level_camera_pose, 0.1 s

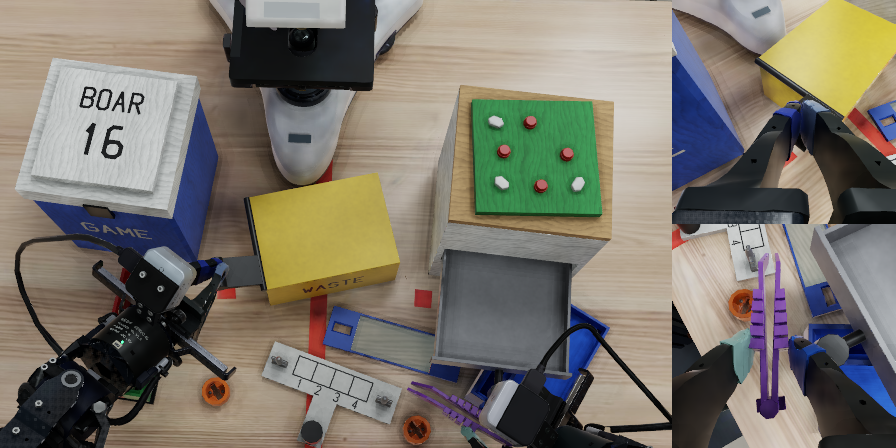R 139 835 85, -59 72 36, 54 2 84, 23. L -115 790 230, 56 42 71, 79 0 -62, 0. Camera 903, 0 94 33, 100 0 0
R535709271441572536554502584023 L471698307556542571579500438000

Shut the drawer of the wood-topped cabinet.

R537708280442572539555500583017
